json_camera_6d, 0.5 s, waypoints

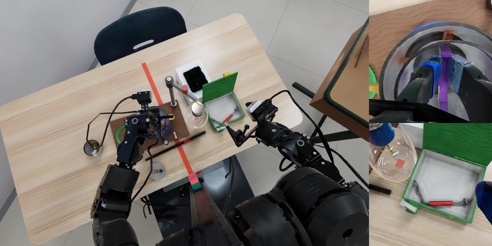R 173 -25 598, -52 -45 72, 74 -65 13, 92. L -117 -28 696, 4 -17 98, 99 -11 -6, 7. Camera 770, 0 -20 -98
{"right": {"position": [0.173, -0.025, 0.598], "rotation": [-0.414, -0.608, -0.678, 0.744, -0.655, 0.133], "gripper": 0.092}, "left": {"position": [-0.117, -0.028, 0.696], "rotation": [-0.118, -0.979, -0.166, 0.992, -0.110, -0.057], "gripper": 0.007}}

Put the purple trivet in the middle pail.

{"right": {"position": [0.173, -0.025, 0.598], "rotation": [-0.414, -0.608, -0.677, 0.744, -0.655, 0.133], "gripper": 0.093}, "left": {"position": [-0.116, -0.026, 0.704], "rotation": [-0.121, -0.980, -0.160, 0.992, -0.112, -0.064], "gripper": 0.000}}
